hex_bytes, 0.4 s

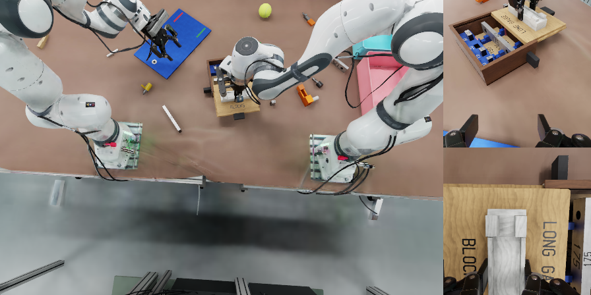R 73 952 462, -2 100 0, -16 -1 99, 41. L -212 909 653, 61 73 -31, -45 0 -89, 73. Camera 1035, 0 98 22, 100 0 0

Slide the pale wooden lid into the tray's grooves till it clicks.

7FF7FE7FE800800800FFE800800800800800800215
